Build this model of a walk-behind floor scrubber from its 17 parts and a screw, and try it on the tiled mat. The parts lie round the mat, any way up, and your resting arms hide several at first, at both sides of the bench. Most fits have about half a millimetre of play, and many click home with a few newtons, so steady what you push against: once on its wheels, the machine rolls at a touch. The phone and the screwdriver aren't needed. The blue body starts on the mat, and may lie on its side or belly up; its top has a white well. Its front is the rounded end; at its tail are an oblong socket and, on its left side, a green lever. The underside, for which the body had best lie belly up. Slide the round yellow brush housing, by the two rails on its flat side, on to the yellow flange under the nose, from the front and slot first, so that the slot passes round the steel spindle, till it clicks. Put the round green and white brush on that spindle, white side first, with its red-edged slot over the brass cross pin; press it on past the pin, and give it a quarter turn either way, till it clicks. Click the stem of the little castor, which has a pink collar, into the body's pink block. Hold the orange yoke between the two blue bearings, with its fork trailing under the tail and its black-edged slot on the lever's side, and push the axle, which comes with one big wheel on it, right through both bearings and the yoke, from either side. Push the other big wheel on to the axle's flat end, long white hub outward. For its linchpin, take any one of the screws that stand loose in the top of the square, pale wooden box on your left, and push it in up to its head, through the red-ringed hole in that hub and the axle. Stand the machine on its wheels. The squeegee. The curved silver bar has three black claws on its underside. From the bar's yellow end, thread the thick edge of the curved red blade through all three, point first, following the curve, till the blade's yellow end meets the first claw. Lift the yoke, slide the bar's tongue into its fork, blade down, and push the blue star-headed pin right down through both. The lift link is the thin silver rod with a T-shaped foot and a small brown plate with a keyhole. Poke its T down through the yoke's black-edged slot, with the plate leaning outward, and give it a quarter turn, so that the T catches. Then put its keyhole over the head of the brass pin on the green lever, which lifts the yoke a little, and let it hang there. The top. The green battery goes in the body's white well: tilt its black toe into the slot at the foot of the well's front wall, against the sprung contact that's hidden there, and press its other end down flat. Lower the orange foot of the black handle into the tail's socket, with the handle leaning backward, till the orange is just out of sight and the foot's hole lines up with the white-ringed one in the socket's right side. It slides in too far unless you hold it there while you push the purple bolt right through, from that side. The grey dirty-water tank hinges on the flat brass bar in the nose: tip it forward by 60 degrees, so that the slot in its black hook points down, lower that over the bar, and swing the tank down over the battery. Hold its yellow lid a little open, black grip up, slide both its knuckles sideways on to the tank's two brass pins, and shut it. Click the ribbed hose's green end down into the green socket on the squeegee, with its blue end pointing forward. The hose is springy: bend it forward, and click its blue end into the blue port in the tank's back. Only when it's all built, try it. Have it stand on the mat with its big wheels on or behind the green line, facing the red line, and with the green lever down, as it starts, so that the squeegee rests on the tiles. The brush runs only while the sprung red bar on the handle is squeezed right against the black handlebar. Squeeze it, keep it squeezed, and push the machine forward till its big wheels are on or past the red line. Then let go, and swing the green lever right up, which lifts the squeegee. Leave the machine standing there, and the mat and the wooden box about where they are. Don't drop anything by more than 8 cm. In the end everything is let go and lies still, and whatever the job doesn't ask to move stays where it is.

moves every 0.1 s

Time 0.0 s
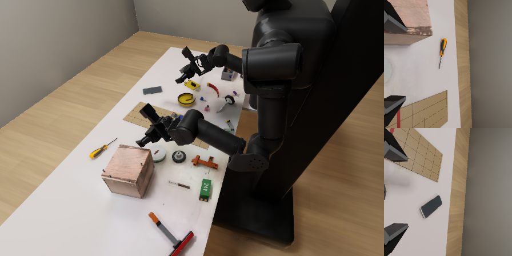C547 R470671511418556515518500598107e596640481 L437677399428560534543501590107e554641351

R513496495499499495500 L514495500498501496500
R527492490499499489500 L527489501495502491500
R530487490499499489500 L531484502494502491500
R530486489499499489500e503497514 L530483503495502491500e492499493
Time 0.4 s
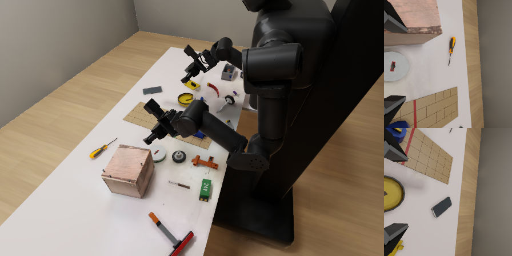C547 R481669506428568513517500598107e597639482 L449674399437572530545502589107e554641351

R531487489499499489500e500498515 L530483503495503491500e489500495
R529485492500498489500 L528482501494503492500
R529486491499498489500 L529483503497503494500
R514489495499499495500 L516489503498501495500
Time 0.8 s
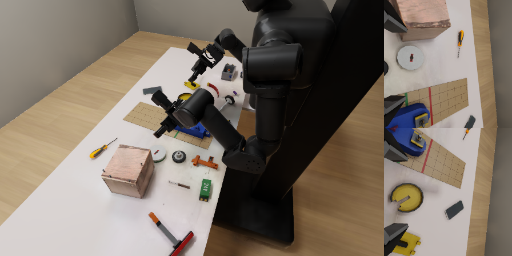C547 R492665501437577509514500599107e596638488 L461669401446579529549502587107e550640348

R524491499500500490500e501486548 L518491494494500492500e462488465
R533489496499500487500e499483550 L526486495493501488500e456485466
R541485494499499484500e501479553 L536479494492502486500e456482463
R548482493498499482500e507468565 L543475492491502484500e451469447
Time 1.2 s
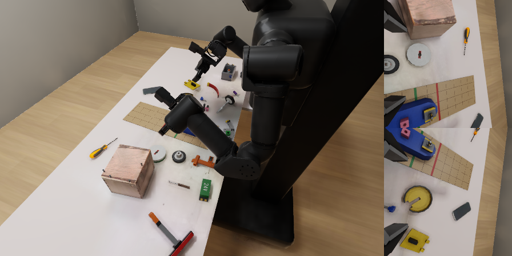C547 R498663497445583507513500599107e597633502 L467666402452584526550502586107e540635338

R553481492498499479500e512457573 L549474490489502482500e440449428
R557483492498499477500e512447576 L554477486487502480500e432432423
R558487492499499476500e510438575 L556484481484502479500e431423433
R552490492500498479500e505437563 L551489482485503482500e440427456
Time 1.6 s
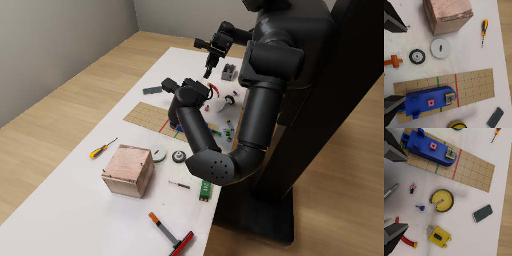C547 R516656493467594503513501599107e601616525 L485658401473595517552500585107e520616317

R539491491501497485500 L537490492490504488500
R520495494500498492500 L518493500496503495500
R516495495500498494500e496473518 L514493500496502497500e480477498
R520494493499499492500e496468520 L519491500496501494500e477472499
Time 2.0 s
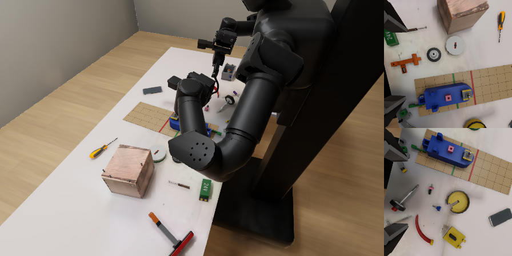C547 R527653490481598502511500599107e600602536 L495654400484598509555501584107e509602313

R520493494500499493500 L518490500496502495500
R511496497500499496500 L509494500498501498500
R509497497500499496500e495481510 L508496500499501498500
R510497497500499496500e494476512 L510496500498501496500
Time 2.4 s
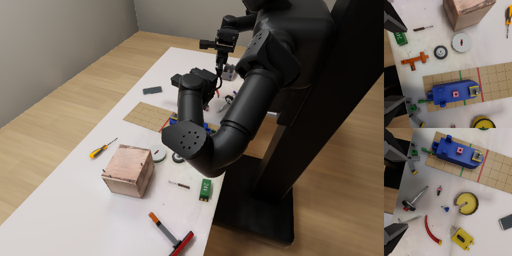C547 R532652488488599501510500600107e599595540 L500652400490599506556500583107e503596314

R510496498500499497500 L510496500498501497500
R508497497500500497500 L507496500498501498500
R507498497500500497500 L507496499
R507498496499499497500e494483507 L505496500499500499500
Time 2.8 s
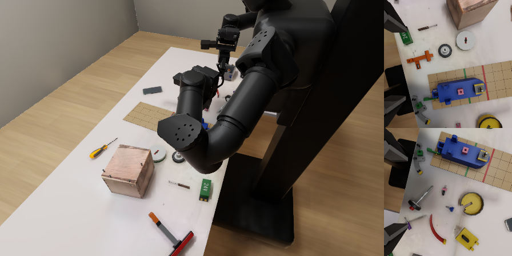C547 R535651487492600500509500600107e598591542 L504651400493600504557500582107e500593315

R507498497e494479508 L506497500499500498500
R507497500501499498500 L506497500499501498500
R504498499 L504498500
Re497496502
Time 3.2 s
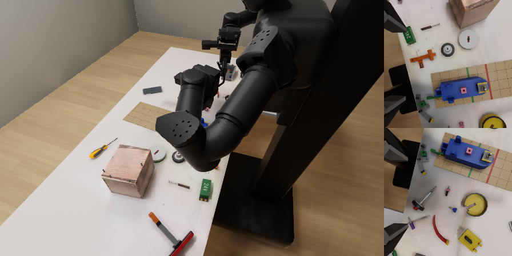C547 R537650487495600500508500600107e597586544 L505650399495600503558500582107e499592315

Re498496502
hold
hold
hold
R507501513500502500500 L497501487500498500500
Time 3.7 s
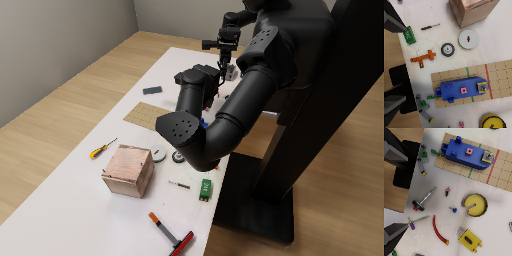C547 R538650487494600499509501600107e597581544 L505650399496600504557500582107e500590314

R513501526500504500500 L494501473500497500500
R517501535502504499500 L491501466499496500500
R518502535503503499500 L491501466499496500500
R519502535503504498500 L490502466500496501500
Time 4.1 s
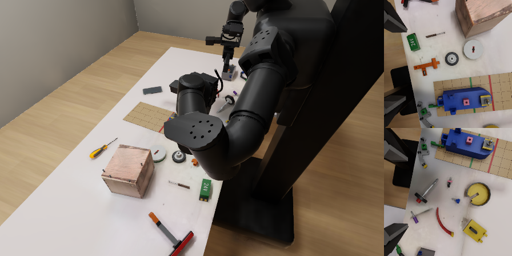C547 R543650499494600500514501599107e599550544 L502650386496600503553499585107e509581304

R519501534501504499500 L491502466500496501500
R517501534501504500500 L492501465499496500500
R517501535502505499500 L491501466499497500500
R516501534501505499500 L490502465499496500500
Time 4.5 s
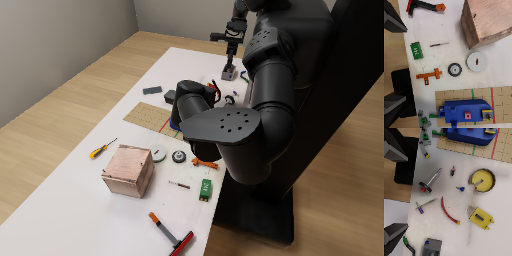C547 R550651512494600500520501598107e603534538 L499651372496600503549499587107e520570297

R516501535501505500500 L490501465499496500500
R516501535501505500500 L490501465499496501500
R516501534501505499500 L490501466499496501500
R516501534501505499500 L491501465499496500500
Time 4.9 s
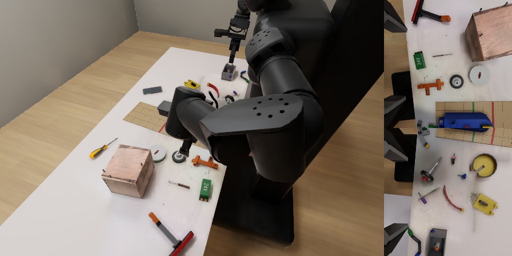C547 R556651525495600501526501597107e606527534 L496651359496600503544499590107e529561293

R516502534501505500500 L491501465499496500500
R517502534501504500500 L491501465499496501500
R517501534501504499500 L491501465500496501500
R510500521501503499500 L495501479
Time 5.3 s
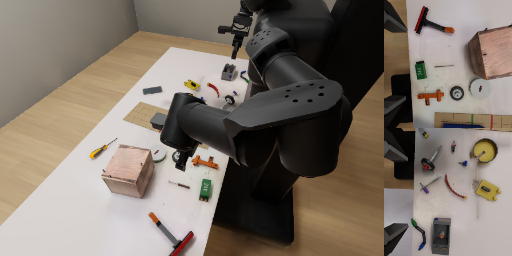C547 R563652537495600501530500595107e609525531 L492652346495600503540499592107e537555292

R509500518501503500500 L495500481499498500500
R510501519500503500500 L495501480499498500500
R510501522501503500500 L494501478
R506501513 L498500487500499500500
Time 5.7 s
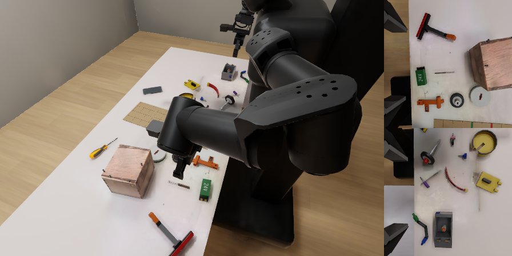C547 R566652544495600502533500594107e609524531 L491652339495600502538500593107e539553292

R502500506 L498500488500498500500
R500500502 L497501488
L497500488
L498500490500499499500
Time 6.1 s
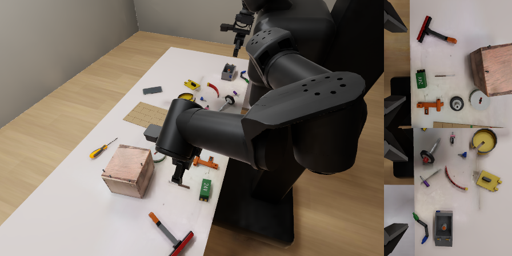C547 R566652545495600502534500594107e609524531 L490652335495600502536499593107e541553292

L498500491
L498500491
L498500491499499501500
L498500491
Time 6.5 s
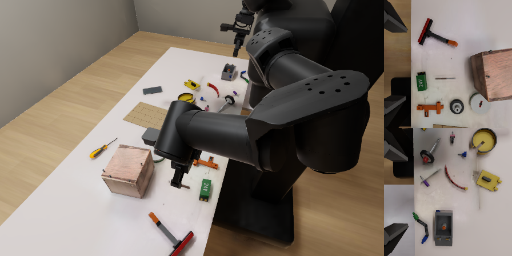C547 R566652545495600502534500594107e609524531 L489652332495600502535500594107e542552292

L499500495
L500500498
hold
hold
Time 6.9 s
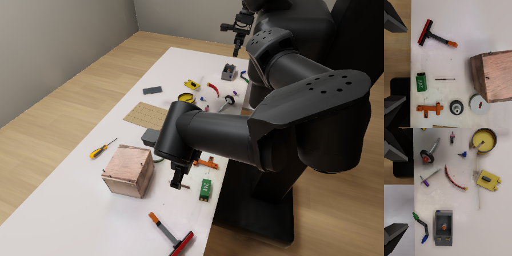C547 R566652545495600502534500594107e609525531 L489652332495600502535500594107e542552292

R488506496500497499460
R476512493500494499460
R470515489498493500460
R470515489499493500460
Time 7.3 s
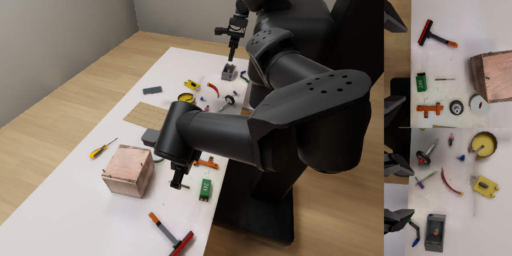C547 R557657543496600502526499597060e605533537 L489652332495600502535500594107e542552292

R470515489499493500465
R470515489499493500478
R470515490499493499491
R470515489499492499500
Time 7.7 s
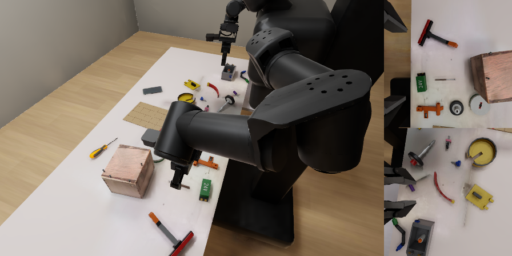C547 R545663539497600501515499599033e601548543 L489652331495600502535500594107e542552292

R469514489499493500500
R469514489499493501500
R468515489499493501500
R468515489499493500500
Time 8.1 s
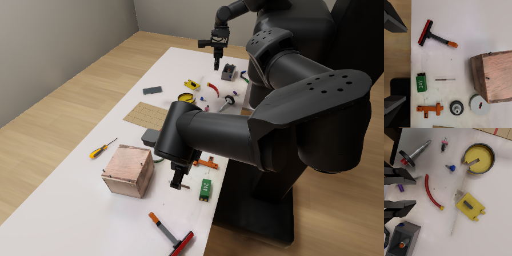C547 R534670536499600502504498600032e597573546 L489652331495600502535500594107e542552292

R466514488498494501500
R464512489498494502500
R466512490499493501500
R467512489499493501500e467521494
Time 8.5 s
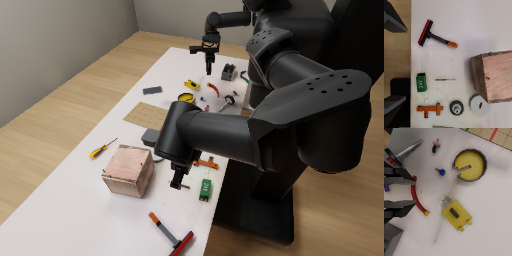C547 R522676532498600500494500600032e587594542 L489652331495600502535500594107e542552292

R467513488499493500500e467512495
R469513491500492500500
R469513488500492500500
R470513489500493500500
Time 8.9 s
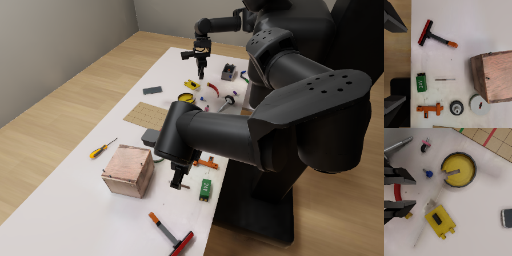C547 R509682528498600500483499599032e574599539 L489652331495600502535500594107e542552292

R470513488499493499500e467499494
R470513489500492499500e466494495
R470513492501492500500
R471513490500492500500
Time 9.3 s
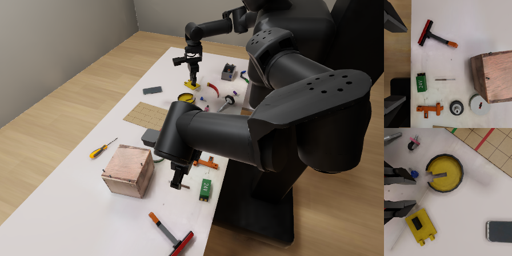C547 R497688524499600500473500596032e561599536 L489652331495600502535500594107e542552292

R473512491500493499500
R477510492500494499500
R482508494500496500500e478492493
R491505497e486491498
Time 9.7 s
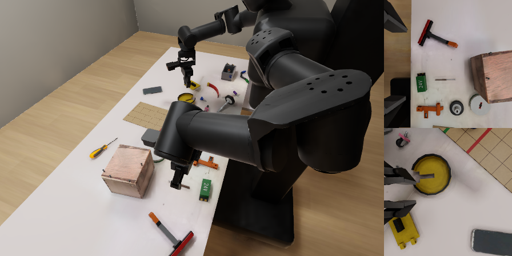C547 R488692521500600499466501594032e552598532 L489652331495600502535500594107e542552292

R492503500501498499500
R491504498501497499500
R490504496500497500500
R493504497
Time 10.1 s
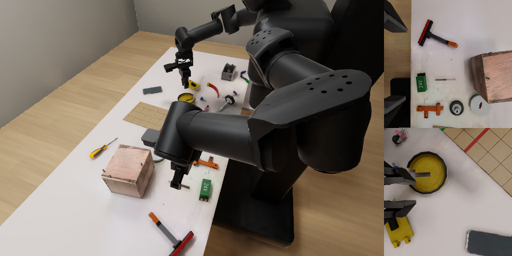C547 R485693521500600500463501593032e548597530 L489652331495600502535500594107e542552292

R494503498500498500500
R494503497
R494503497500498500500
R494503497e490494497
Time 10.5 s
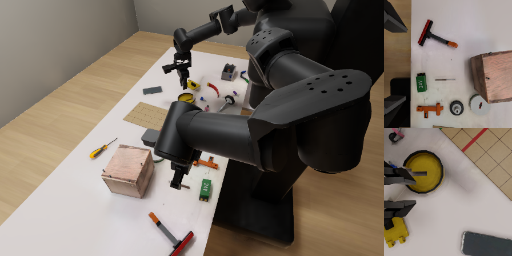C547 R482695520500600499461501592032e545597529 L489652331495600502535500594107e542552292

R497502498e493493498
R499500502
hold
hold
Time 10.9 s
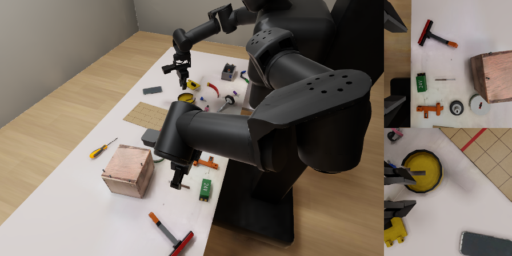C547 R482695520500600500461500592032e544596528 L489652331495600502535500594107e542552292

hold
R500514499
R500529500
R504531499
R504526500
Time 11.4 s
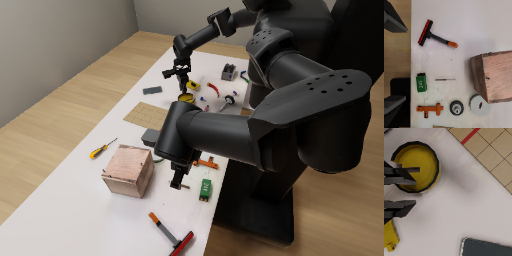C547 R481704520500600499461501592032e542599525 L489652331495600502535500594107e542552292

R502521500
R503519499
R502511499
R502504499
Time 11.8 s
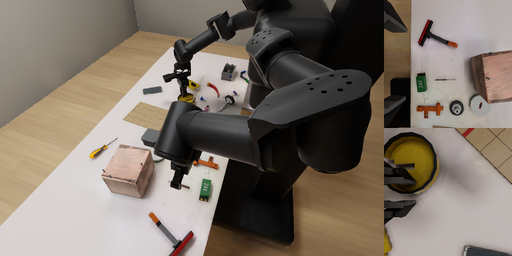C547 R482710520500600499461501592032e541602523 L489652331495600502535500594107e542552292

R500500500500500500468
R500500500500500500468
R500500500500500500480
R500500500500500500494
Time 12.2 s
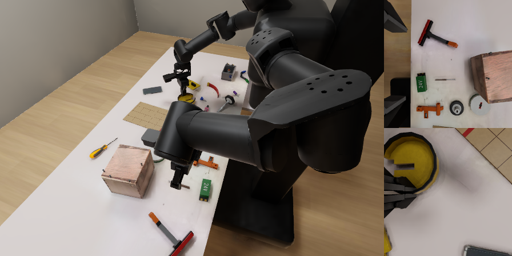C547 R482710520500600499461501592006e541602523 L489652331495600502535500594107e542552292

R500501500500500500494
R500501500500500500494
R500494499
R500488499
R499474500
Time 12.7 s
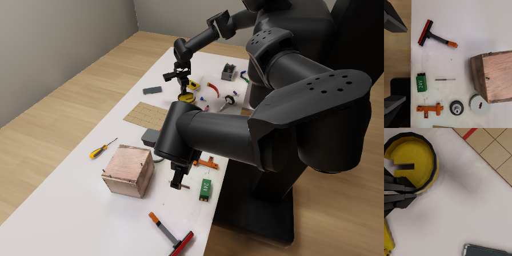C547 R483706520501600499461501592006e542600524 L489652331495600502535500594107e542552292

R499463500
R497475500
R497492500
hold
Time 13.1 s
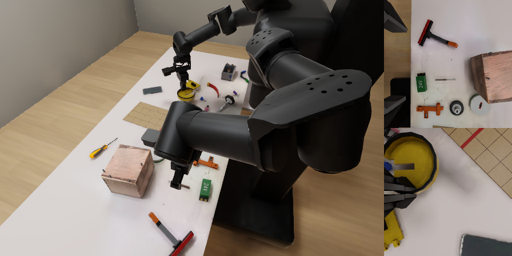C547 R482699520500600499461501592006e543597528 L489652331495600502535500594107e542552292

hold
R498487493500503500494 L501505512501500501493
R496474486500507500494 L502509525501500502493
R493479487500505501494 L504507522501501501495
R492490482499507501494 L504508522502501502500
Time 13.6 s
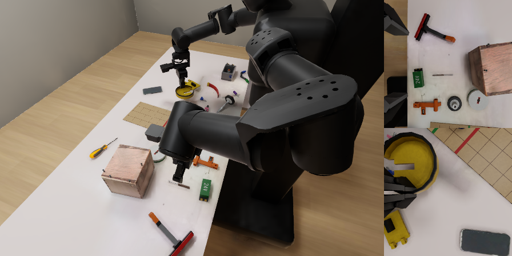C547 R480691516500600501469499595006e542597527 L489655339492600503535500594100e539554292

R492494472499512500494 L502511528502500503500
R489494467499514500494 L505513534502501502500
R489495467498515500494e489508485 L506512535502501503500
R489495467498515500494e491505488 L506512534502501503500
